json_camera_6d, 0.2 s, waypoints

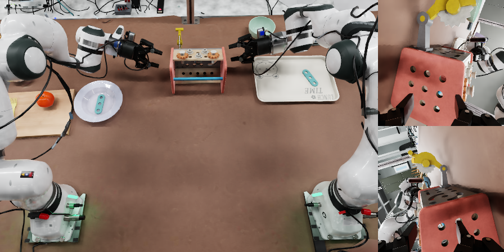R 194 -333 1197, -97 17 19, 25 66 71, 63. L -136 -302 1188, 95 25 18, 31 -67 -67, 63. Camera 1049, -2 -44 -90
{"right": {"position": [0.194, -0.333, 1.197], "rotation": [0.003, -0.732, 0.681, 0.255, 0.660, 0.707], "gripper": 0.063}, "left": {"position": [-0.136, -0.302, 1.188], "rotation": [0.044, -0.696, 0.716, 0.306, -0.673, -0.673], "gripper": 0.063}}

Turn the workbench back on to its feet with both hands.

{"right": {"position": [0.195, -0.333, 1.195], "rotation": [0.002, -0.734, 0.680, 0.254, 0.658, 0.709], "gripper": 0.063}, "left": {"position": [-0.125, -0.327, 1.197], "rotation": [0.012, -0.725, 0.688, 0.217, -0.670, -0.710], "gripper": 0.063}}
